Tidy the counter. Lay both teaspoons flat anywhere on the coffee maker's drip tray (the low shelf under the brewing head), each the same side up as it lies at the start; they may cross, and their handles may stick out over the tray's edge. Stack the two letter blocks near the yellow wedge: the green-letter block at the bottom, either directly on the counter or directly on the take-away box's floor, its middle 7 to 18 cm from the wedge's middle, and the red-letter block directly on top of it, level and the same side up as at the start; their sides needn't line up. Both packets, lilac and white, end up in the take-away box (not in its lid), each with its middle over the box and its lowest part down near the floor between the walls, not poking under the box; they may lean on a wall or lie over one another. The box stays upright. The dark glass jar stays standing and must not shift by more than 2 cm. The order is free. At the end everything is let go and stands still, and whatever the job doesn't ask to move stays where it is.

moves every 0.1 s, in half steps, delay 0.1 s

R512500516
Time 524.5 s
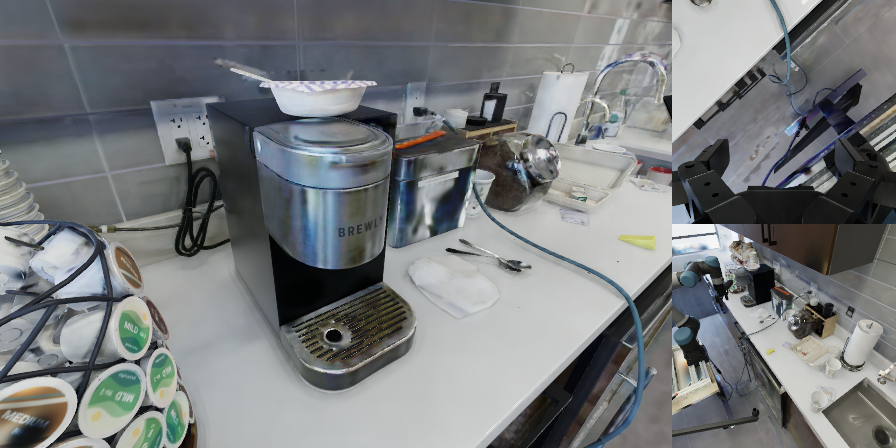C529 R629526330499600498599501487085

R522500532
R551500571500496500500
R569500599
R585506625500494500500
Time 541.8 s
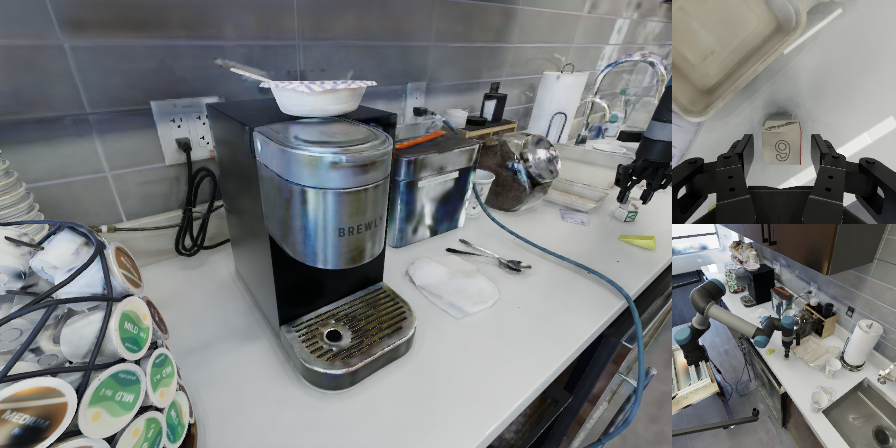C529 R694585442499600499600501497054

R426444507470538510517
R384482513452558517500
R370524512444566519500
R378560511448562519500
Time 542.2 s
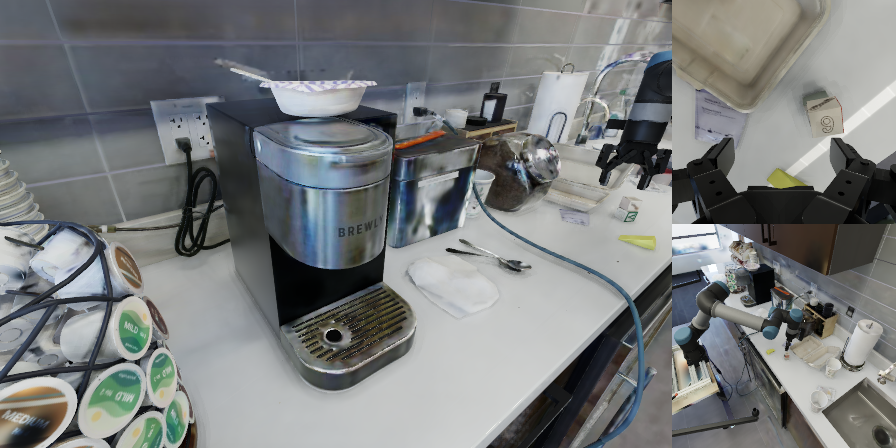C529 R681578443490597480596504471077

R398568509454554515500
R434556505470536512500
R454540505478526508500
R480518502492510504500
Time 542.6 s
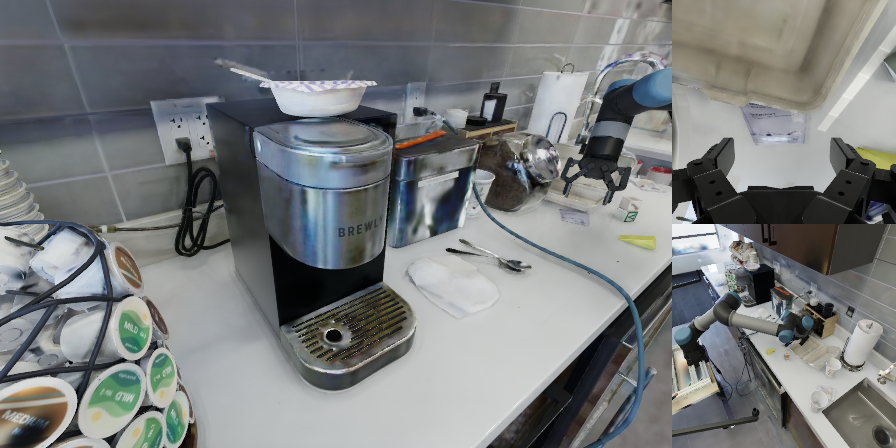C529 R665588445472588462582501442077

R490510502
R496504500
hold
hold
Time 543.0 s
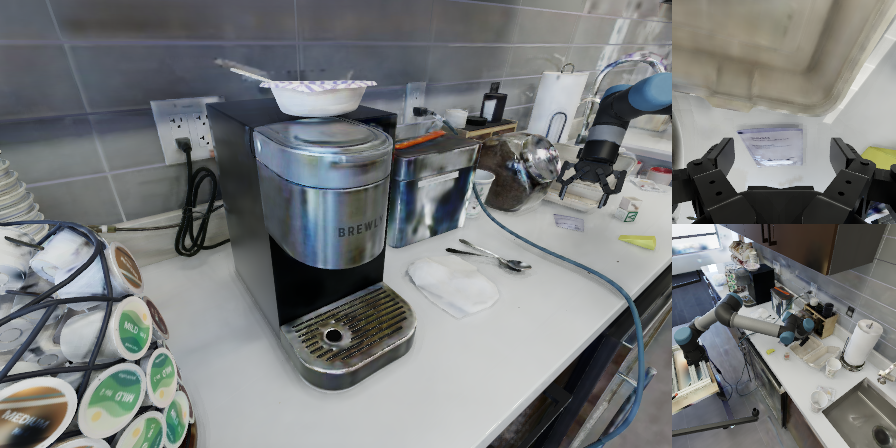C529 R663590445470587461580500440077

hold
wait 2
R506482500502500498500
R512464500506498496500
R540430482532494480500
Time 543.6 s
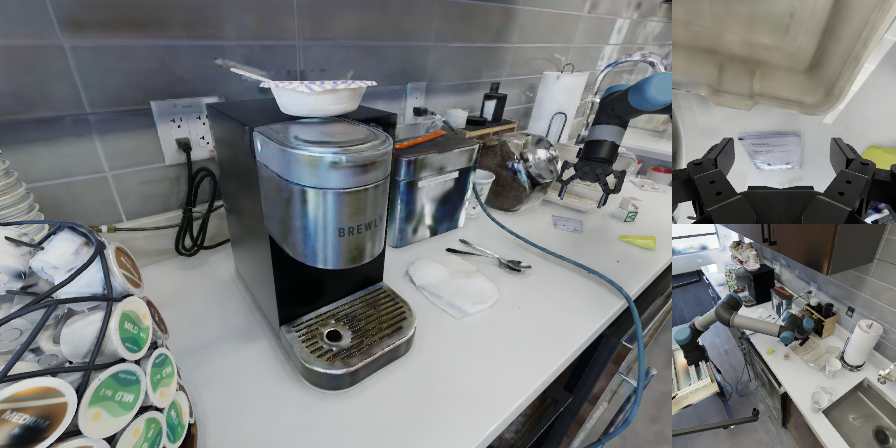C529 R663588445470587461580500440077

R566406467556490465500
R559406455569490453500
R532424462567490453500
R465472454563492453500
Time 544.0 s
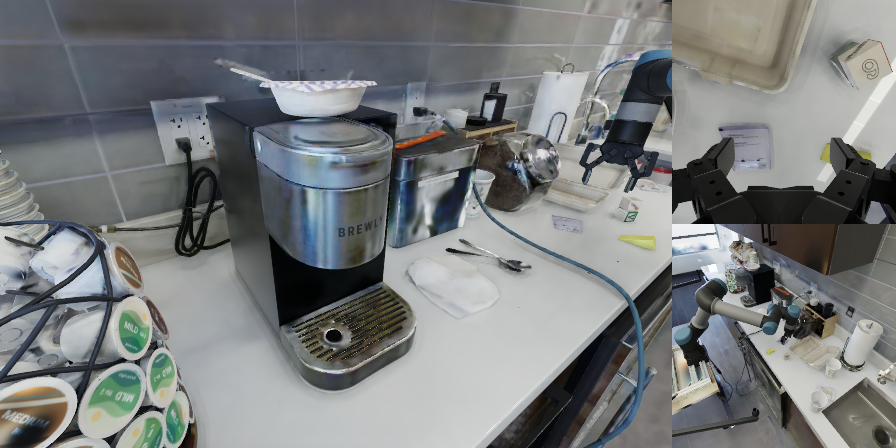C529 R671575440491599490583502445077

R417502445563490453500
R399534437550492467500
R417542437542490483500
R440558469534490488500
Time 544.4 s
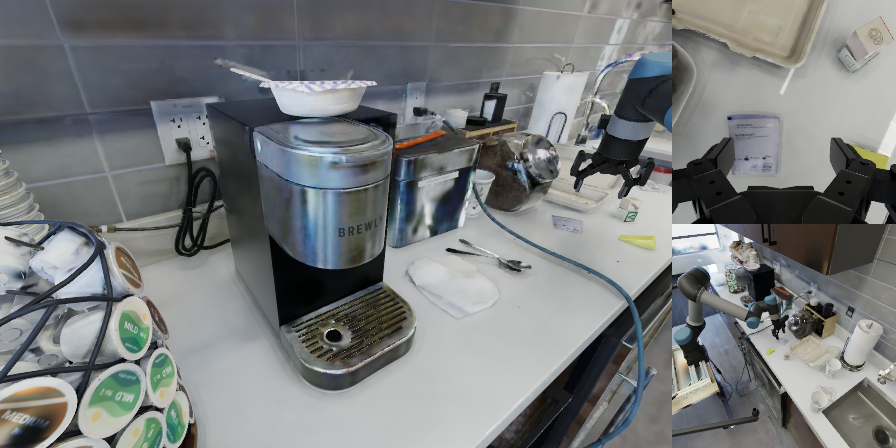C529 R659577430515596525587499450077

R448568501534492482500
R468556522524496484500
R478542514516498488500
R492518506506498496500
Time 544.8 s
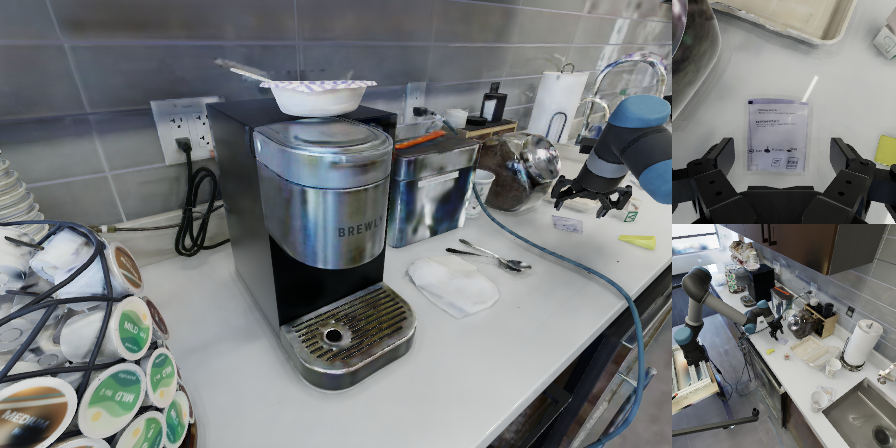C529 R650588430522588543589501454077

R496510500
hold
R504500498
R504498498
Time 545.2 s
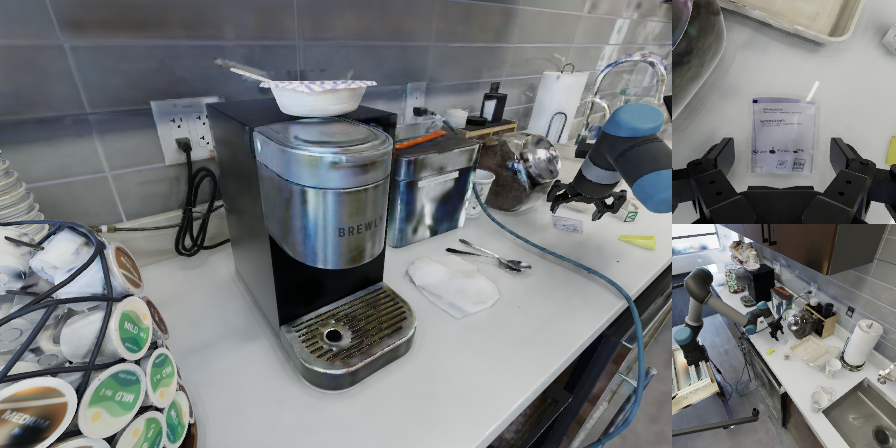C529 R649590430522587545589500455077

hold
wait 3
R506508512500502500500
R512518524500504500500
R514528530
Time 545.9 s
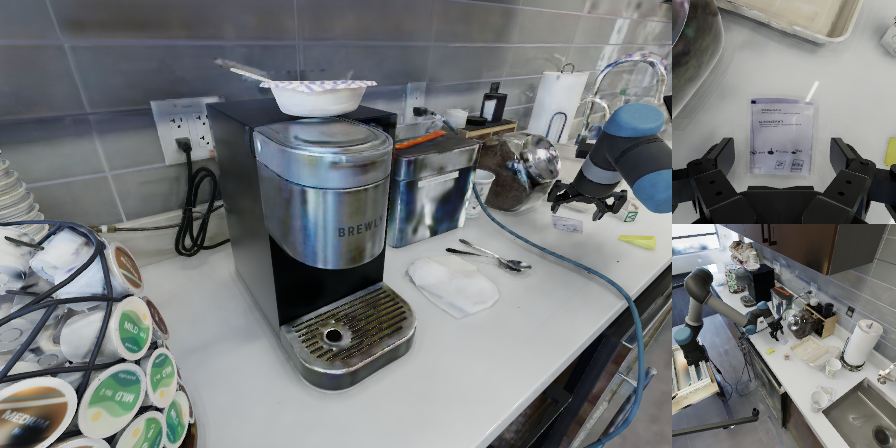C529 R650590431523587544589500454077

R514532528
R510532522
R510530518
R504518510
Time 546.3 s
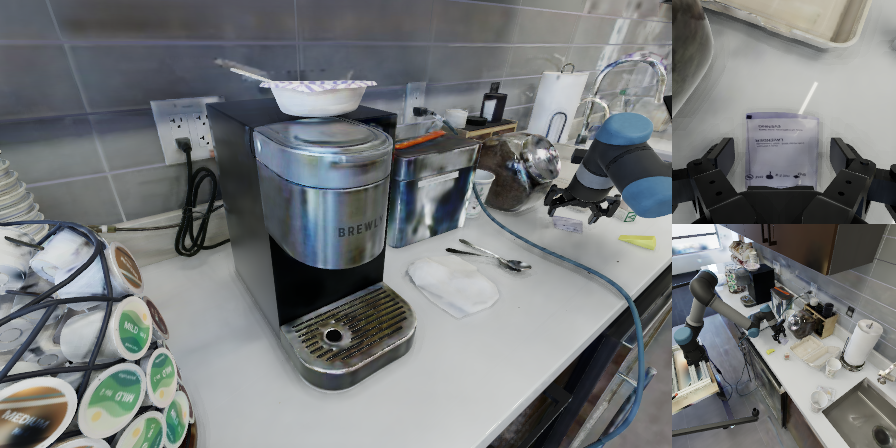C529 R652595435523587544588500453077

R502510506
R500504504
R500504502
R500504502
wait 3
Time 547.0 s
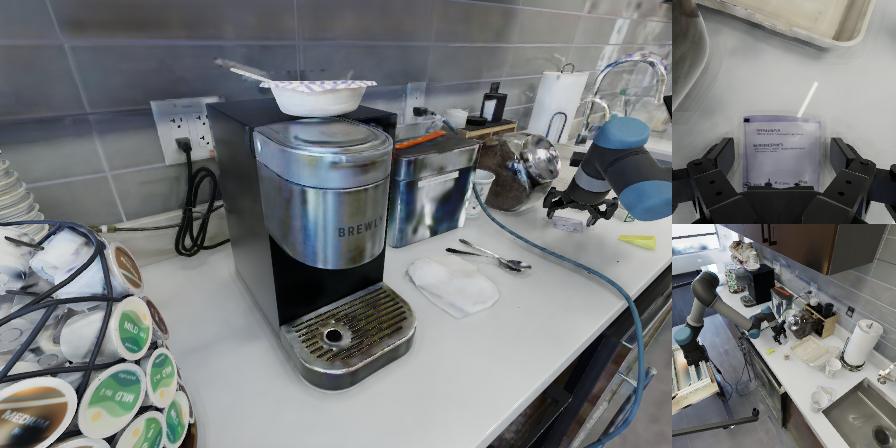C529 R652597436523587544588500453077

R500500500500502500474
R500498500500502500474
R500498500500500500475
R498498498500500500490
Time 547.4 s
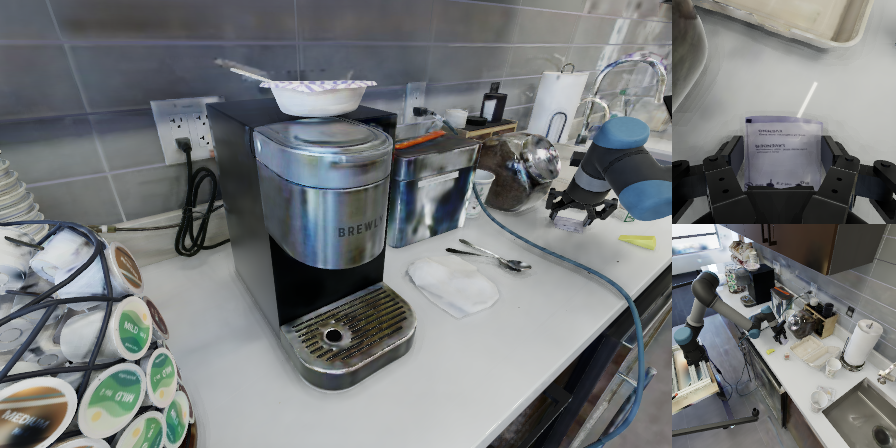C529 R653597436524587544588500452061

R498498498500498500490
R498500498500498500491
hold
hold
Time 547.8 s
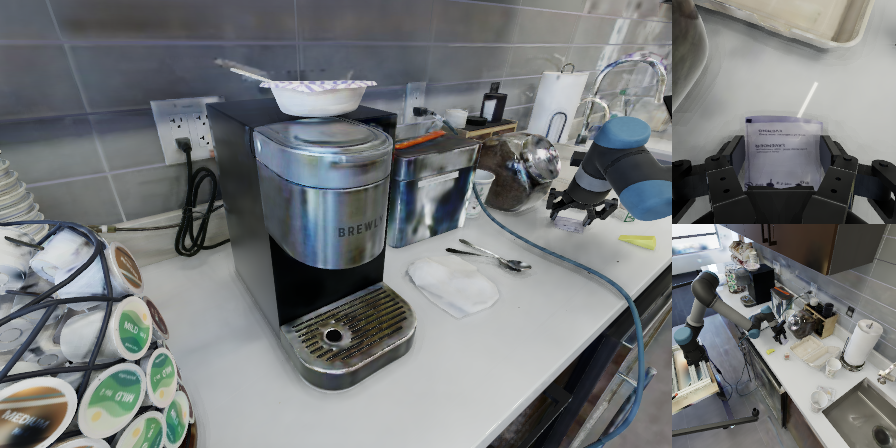C529 R653597436523587544588500453060

hold
R500482494
R500466490
R526434478500502500490
R550414469498506500490
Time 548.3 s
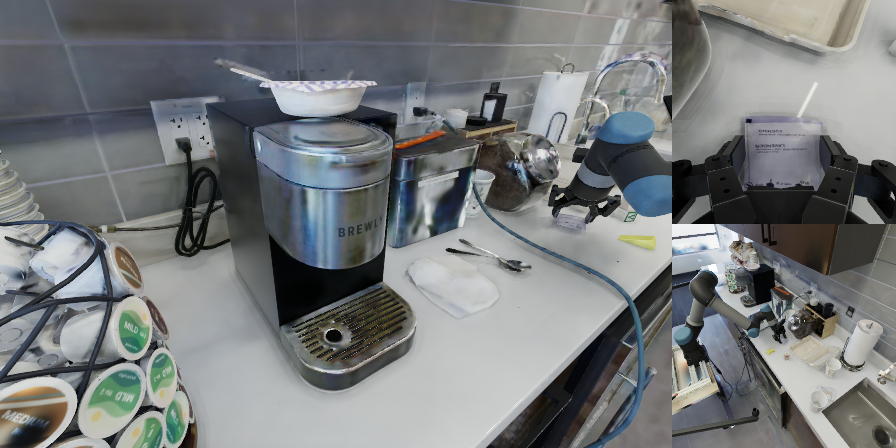C529 R653593435523587544588500453060

R570402473498510502490
R570408483498512502490
R566442523500510502490
R561468555500510500490
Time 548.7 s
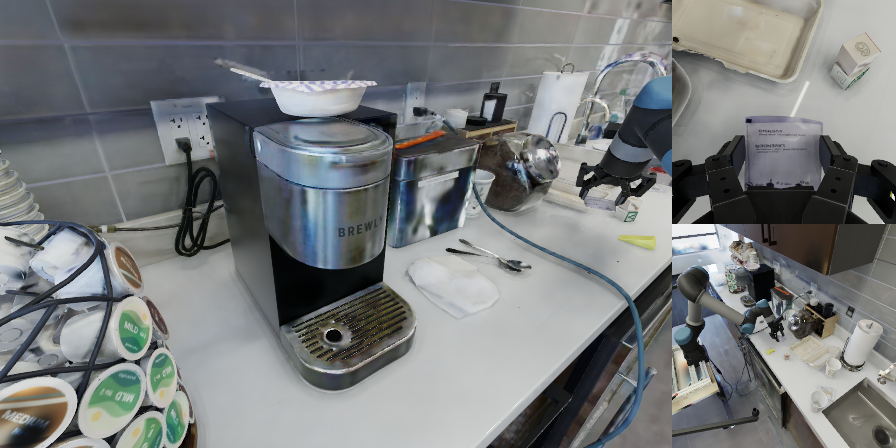C529 R664578431525587542585500448059

R555506599502508500490
R553524617502508498490
R550538631502508498490
R550538631500508498490
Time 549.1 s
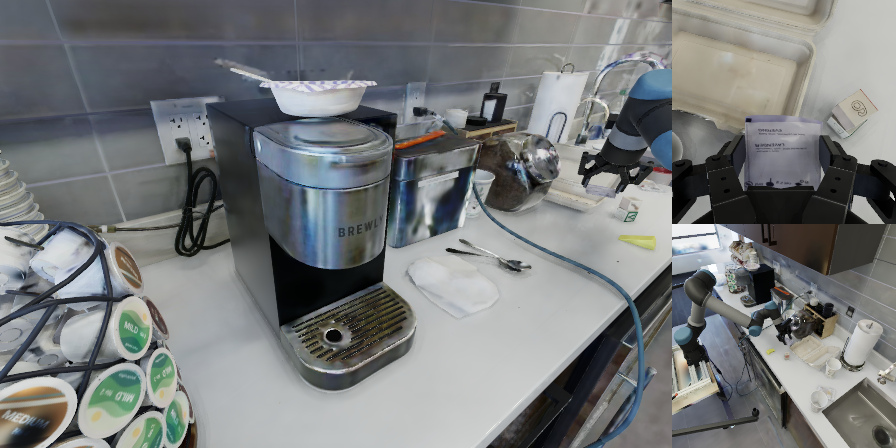C529 R673578448528587541583501444059

R539548612500512500490
R527560592500514500490
R509564558500514500490
R502560538498512500490
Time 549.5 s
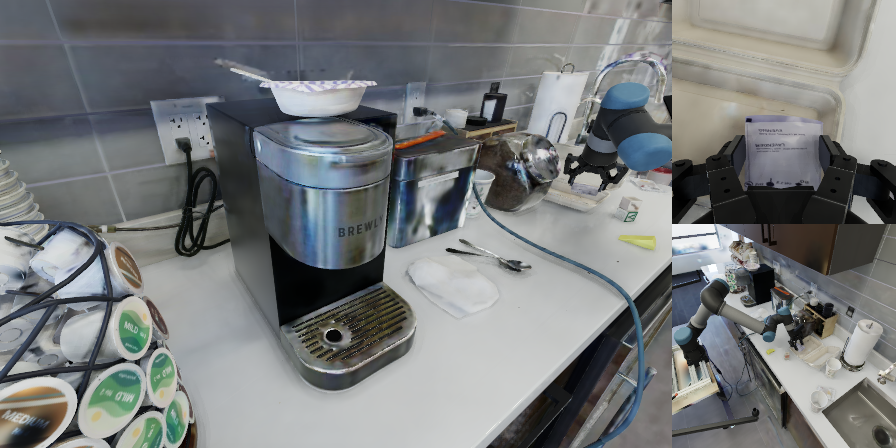C529 R680586467531586540578501438059

R496546514498508500490
R498536508
R498520502
R498512502
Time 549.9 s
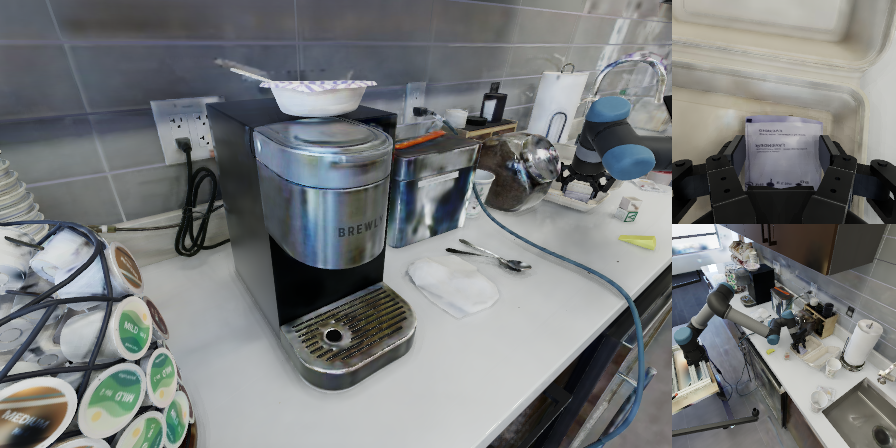C529 R680593470533587538575500434059

R498504500
R498504500
hold
hold
hold
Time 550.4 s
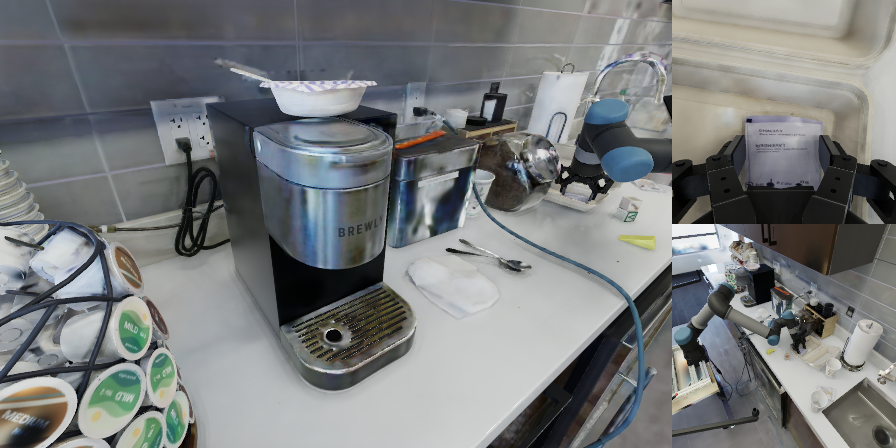C529 R679594470533587538575500434059

R500500500500500500514
R500498500500500500514
R500498500500500500514
R500500500500500500505
